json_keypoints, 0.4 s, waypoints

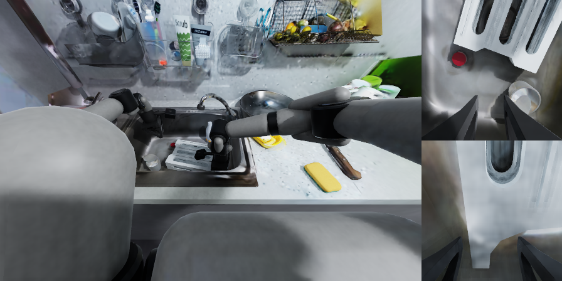R 416 20 -113, -2 -3 -100, 97 -22 -1, 56. L 541 296 -4, 2 -21 -98, -99 -13 1, 26. Base. Camera 65 60 441, 70 1 -72, 0 -100 -1
{"right": {"points": [418.2, 23.9, 7.4, 379.4, 28.3, -112.2, 453.0, 11.4, -112.9]}, "left": {"points": [538.4, 321.1, 113.0, 517.9, 292.9, -4.1, 563.6, 299.0, -4.5]}, "base": [0.0, 0.0, 0.000]}

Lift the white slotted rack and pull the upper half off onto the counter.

{"right": {"points": [418.5, 23.1, -19.7, 381.1, 27.1, -139.4, 452.6, 10.7, -139.8]}, "left": {"points": [538.4, 320.9, 113.1, 517.7, 292.7, -4.0, 563.4, 298.7, -4.5]}}
